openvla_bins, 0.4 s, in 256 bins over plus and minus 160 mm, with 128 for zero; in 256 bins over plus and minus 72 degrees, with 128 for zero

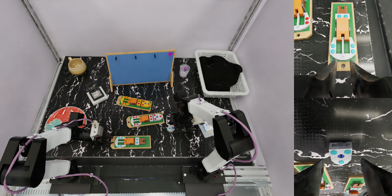R 145 158 919, -2 55 83, 14 83 -54, 65. L -184 210 856, 94 17 30, 2 84 -54, 22. Camera 889, 2 -54 -84

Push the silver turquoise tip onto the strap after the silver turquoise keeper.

128 130 133 129 129 128 197 128 128 128 128 128 128 67
